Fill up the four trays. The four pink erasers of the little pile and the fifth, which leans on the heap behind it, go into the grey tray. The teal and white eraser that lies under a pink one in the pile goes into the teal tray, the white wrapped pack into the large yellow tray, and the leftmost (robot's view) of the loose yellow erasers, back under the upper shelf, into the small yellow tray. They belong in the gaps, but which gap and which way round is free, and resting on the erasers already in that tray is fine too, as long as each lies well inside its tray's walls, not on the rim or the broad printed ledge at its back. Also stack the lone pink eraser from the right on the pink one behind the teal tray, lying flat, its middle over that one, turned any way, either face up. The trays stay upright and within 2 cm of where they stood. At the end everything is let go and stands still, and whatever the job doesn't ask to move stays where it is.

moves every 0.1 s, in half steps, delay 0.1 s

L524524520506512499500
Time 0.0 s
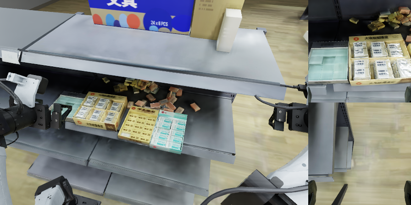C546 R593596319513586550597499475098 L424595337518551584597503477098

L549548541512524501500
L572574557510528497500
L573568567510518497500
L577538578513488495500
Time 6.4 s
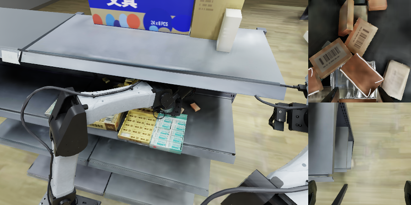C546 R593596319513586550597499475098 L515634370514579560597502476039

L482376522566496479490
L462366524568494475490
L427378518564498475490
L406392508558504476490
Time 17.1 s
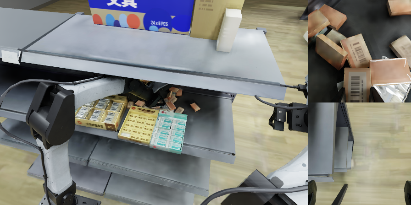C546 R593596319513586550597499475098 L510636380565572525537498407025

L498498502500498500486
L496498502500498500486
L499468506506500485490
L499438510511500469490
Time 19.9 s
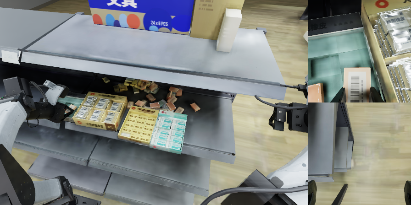C546 R593596319513586550597499475098 L413630362528571565592499460025

L494510499
L494510499
L494512497
L494512497
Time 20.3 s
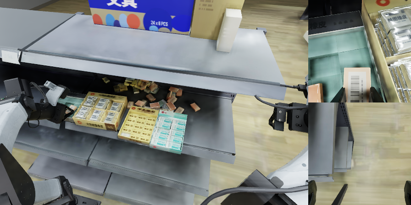C546 R593596319513586550597499475098 L413630363528571565592500460025

L496512496
L498508496
L498504498
hold
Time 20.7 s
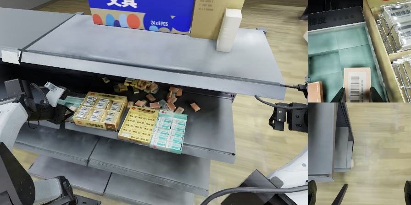C546 R593596319513586550597499475098 L413632362528571564592500461025

hold
hold
hold
hold
L502500498500500500514
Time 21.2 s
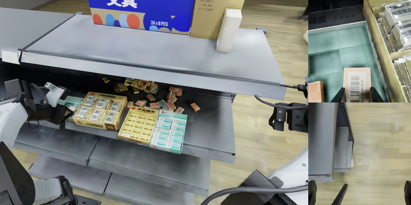C546 R593596319513586550597499475098 L412632362527572564592500460025

L502500498500500500510
L502500500500500500508
hold
hold
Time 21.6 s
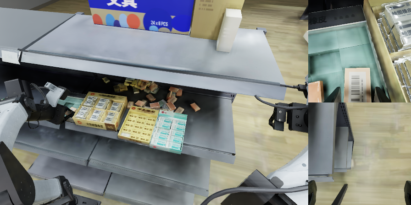C546 R593596319513586550597499475098 L412632362527572564592500460035

hold
L508470495
L515440490498502496500
L518418498508498499500
L521408510518494502500
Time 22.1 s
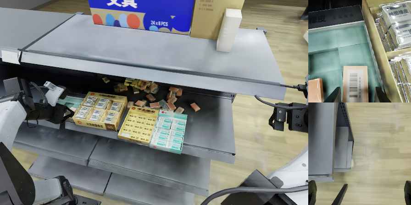C546 R593596319513586550597499475098 L412629362527572563592499461035

L549416523535484492500
L569414541548472481500
L587428547552458476500
L594438550551444472500
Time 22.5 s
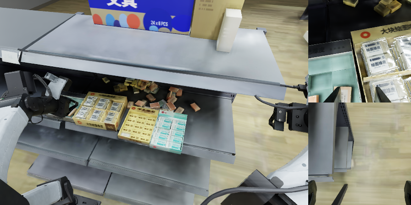C546 R593596319513586550597499475098 L423618364526561575593504464035

L604446555544438475521
L605446557538434476521
L610460551524436483512
L611480540515438486500
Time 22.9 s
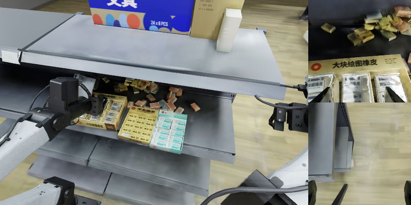C546 R593596319513586550597499475098 L449617368520549585597502476056

L616486532505444491500
L624486527501448492500
L621498523491452493500
L618518516481456496500
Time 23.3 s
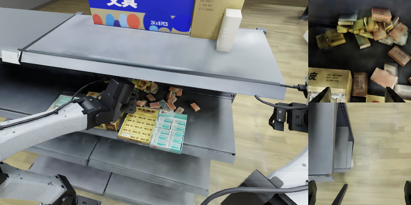C546 R593596319513586550597499475098 L475620372506553585600502492056

L600534511475464495500
L587544507471472495500
L557544508471480493500
L543542509471488493500
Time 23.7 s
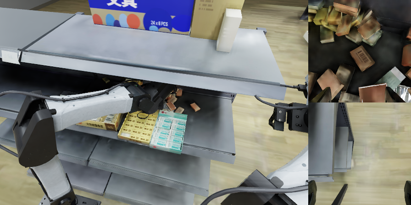C546 R593596319513586550597499475098 L496626375497563577600499505056

L522530502479492494500
L510518497488496497500
L500508496494496499500
hold
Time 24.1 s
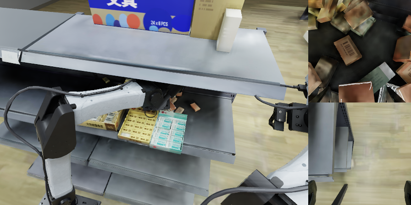C546 R593596319513586550597499475098 L500630376497571570600498507056

hold
hold
hold
hold
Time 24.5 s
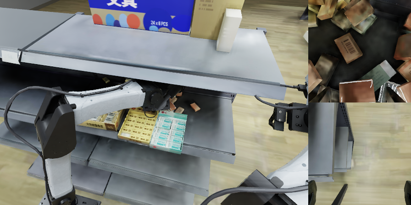C546 R593596319513586550597499475098 L500630375497572570600497508056

hold
hold
hold
hold
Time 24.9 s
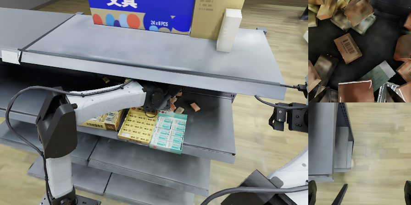C546 R593596319513586550597499475098 L500631375496572569600497508056

hold
L500504500496502500500
L500510500490506501500
L500518500486508501500
L502524498482512502500
L503524494480514502500
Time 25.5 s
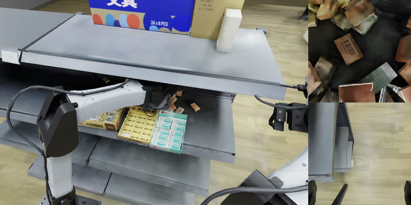C546 R593596319513586550597499475098 L500631376496574567600497508056

L503524494480512500500
L504522496482508500500
L502520498484506500500
L502520500484506500500
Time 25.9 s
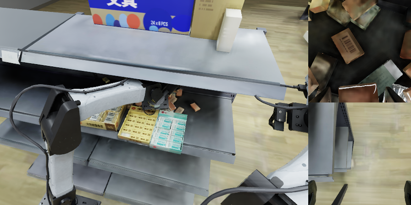C546 R593596319513586550597499475098 L500634377498579562600497507056

L502518502484506500500
L502514502488504499500
L504508500494504499500
L504502498498504498500
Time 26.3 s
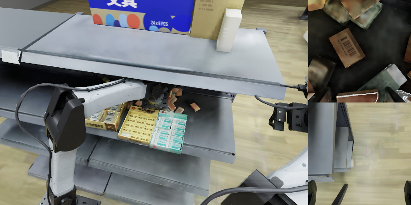C546 R593596319513586550597499475098 L499636378498582558600497507056

L506502495
L506502495
L504502496
L504502496
L506502495
L504502496
L504502496
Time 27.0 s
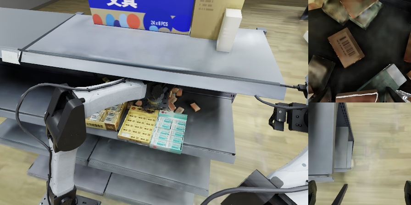C546 R593596319513586550597499475098 L500636378499582557600497507056

L502502496
hold
hold
L500496498
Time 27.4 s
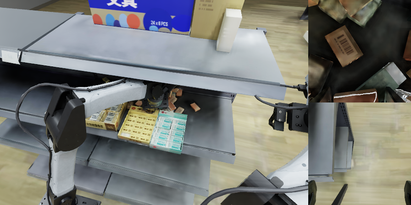C546 R593596319513586550597499475098 L500637378499582557600497506056

L500496498
L500496500
L500496500
L500496500
L500496500
L500496500
L498496500
L498496500
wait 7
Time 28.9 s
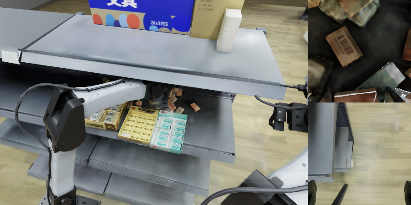C546 R593596319513586550597499475098 L500636378500582557600497505056

hold
L500500500500500500469
L500500500500500500469
L500500500500500500483
L500500500500500500484
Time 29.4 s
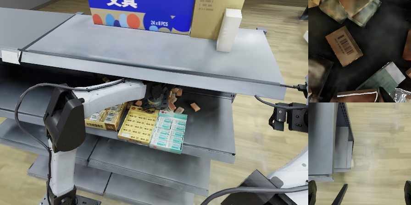C546 R593596319513586550597499475098 L500636378500582557600497505041

L500500500500500500484
L500500500500500500484
L501470506525498503490
L503440512549498505490
L496420515559496508490
L501408514559496506490
L480406524559494504490
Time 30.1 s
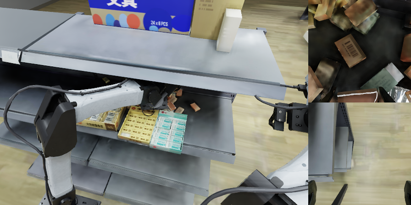C546 R593596319513586550597499475098 L499631377498572569600499504041

L457410531557492504490
L432428521548502501490
L421434516542512498490
L391438514540516498490
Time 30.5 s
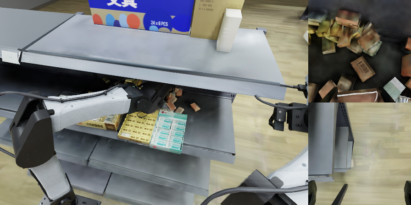C546 R593596319513586550597499475098 L491622377498555584600500502041

L377434515542520498490
L374442511538524500490
L378452507532528501490
L386474502520532502490
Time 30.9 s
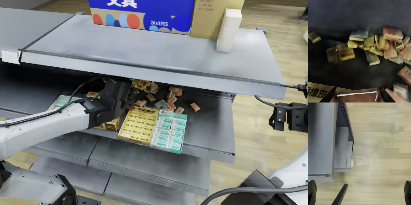C546 R593596319513586550597499475098 L465617377502542591600501498041

L389496496510536503490
L395502497500540504490
L399502499494544503490
L399514499484544502490
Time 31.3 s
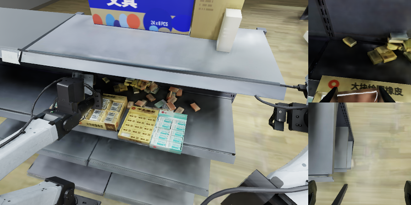C546 R593596319513586550597499475098 L437615376506538592600502493041

L401532493474544501490
L406534490464540502490
L408536490458534502490
L420548484445524508490
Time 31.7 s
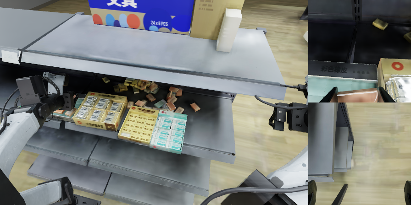C546 R593596319513586550597499475098 L412620375511552585599501486041

L427562480431516513490
L454564485433508513490
L467562489439502513490
L484552498460500506490
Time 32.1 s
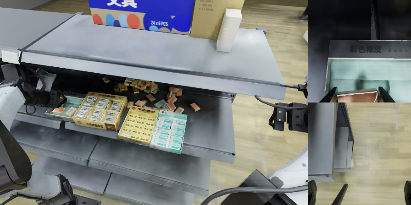C546 R593596319513586550597499475098 L400627375511575565598502481041

L493536511480500500490
L503520514492502497490
L504508516
L504504516
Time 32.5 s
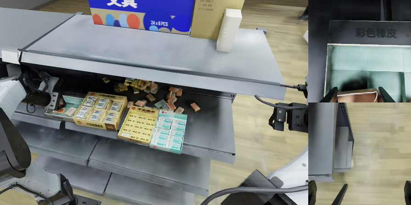C546 R593596319513586550597499475098 L398632374509582556598501482041

L502504516
L502504516
L502504516
L503502512
L503500508
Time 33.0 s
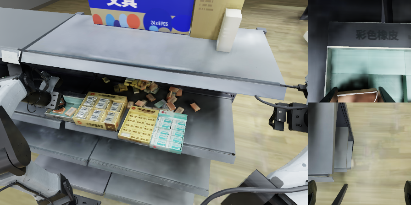C546 R593596319513586550597499475098 L398633375509583555598501482041

L502500504
L502500504
hold
hold
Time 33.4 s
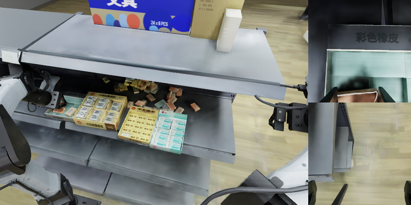C546 R593596319513586550597499475098 L398633376510583555598501481041

hold
L502500502502502500514
L502500502502502500511
L502500502502500500508
hold
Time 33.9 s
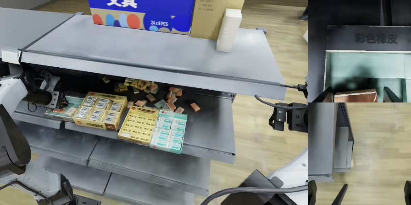C546 R593596319513586550597499475098 L398633376510583555598500481052

hold
hold
L500466500516500496500
L500430502531498493500
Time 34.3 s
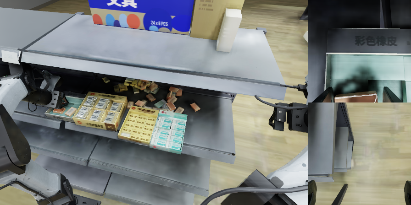C546 R593596319513586550597499475098 L399632376510582556598501481052

L513402509555504488500
L524386516575508486500
L557406510573516484500
L585422509565520483500
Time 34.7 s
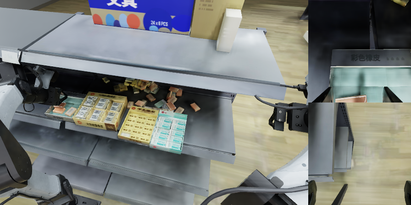C546 R593596319513586550597499475098 L402621377516565574598500478052

L609442506549522487500
L625452507539520492500
L639466505527522493500
L641480505519522494500
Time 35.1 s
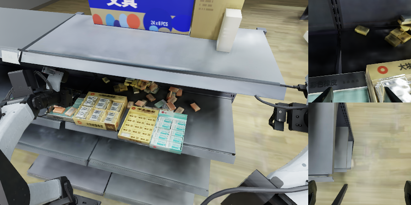C546 R593596319513586550597499475098 L421616377532546583594499465052

L642480513514522497500
L643478517512520497500
L645478517510520499500
L647482517508520499500
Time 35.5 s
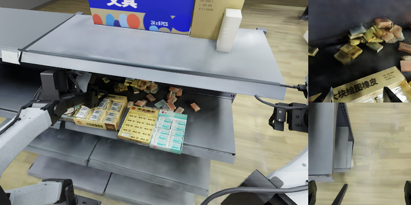C546 R593596319513586550597499475098 L450615376550542576584499445052

L644490513502522504500
L644496511499524510500
L644506509494524517500
L646516507490526521500
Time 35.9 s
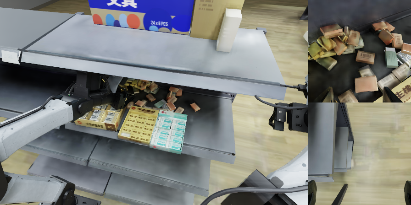C546 R593596319513586550597499475098 L478618375563546562571499429052

L641526501486528524500
L637534497485528526500
L614542498487524530500
L598546498487520530500
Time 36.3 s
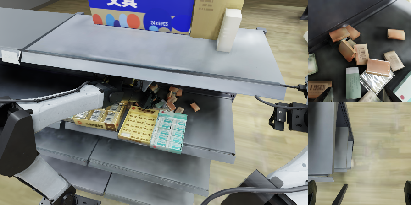C546 R593596319513586550597499475098 L505622374569557545555498417052

L565546503489512529500
L541544510491508529500
L513530509496502523500
L497518506500500516500
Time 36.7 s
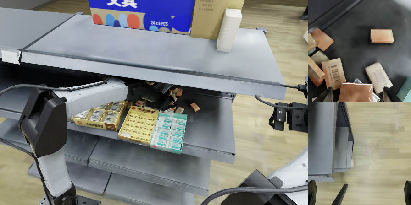C546 R593596319513586550597499475098 L519629374566567534547498412052

L488508503501498512500
L491502507503498508500
L495498509505498506500
L495496509505498506500
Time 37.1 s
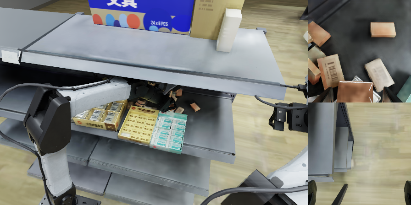C546 R593596319513586550597499475098 L518631374563571533547498412052

L497496508504498504500
L499500506
L498504502
L500504500
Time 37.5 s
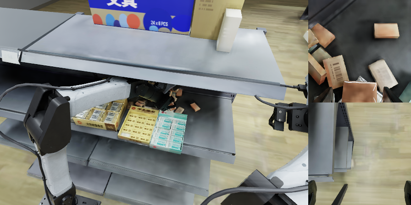C546 R593596319513586550597499475098 L518630375562571535548501412052

hold
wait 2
L500508500496500504500
L500514498495498509500
L498518500493498513500
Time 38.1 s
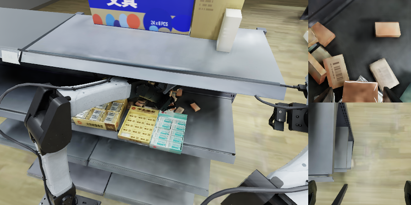C546 R593596319513586550597499475098 L518631375561572534548501412052

L496520498493498513500
L494518499493496513500
L492514497495498511500
L498514498493498511500
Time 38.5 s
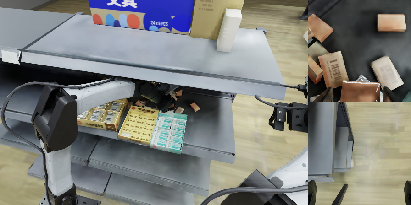C546 R593596319513586550597499475098 L518633375556576533549502413052

L502514500493498513500
L502512502493500511500
L502514502493500511500
L502512502495500511500
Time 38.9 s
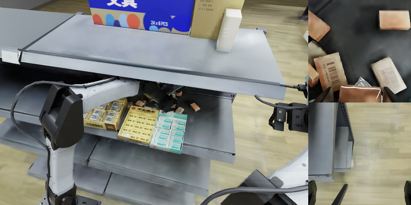C546 R593596319513586550597499475098 L519635376552580531549502413052

L504510504495500509500
L506504499498500504500
L504498498500502500500
L502496498
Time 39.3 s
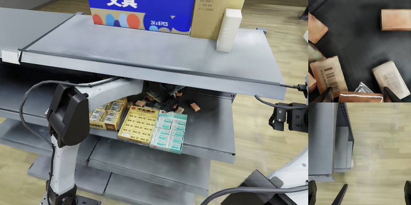C546 R593596319513586550597499475098 L520637376550582529549502413052

L502496498
L502496498
L500496498
L500496498
L502496498
L500496498
L500496498
L500496498
L500496498
L500496498
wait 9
L500496500
L500496500
L500496500
hold
hold
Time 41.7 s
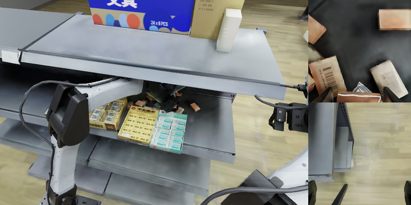C546 R593596319513586550597499475098 L521636376550582529548502412052

hold
hold
hold
L500500502500500500473
L500500502500500500473
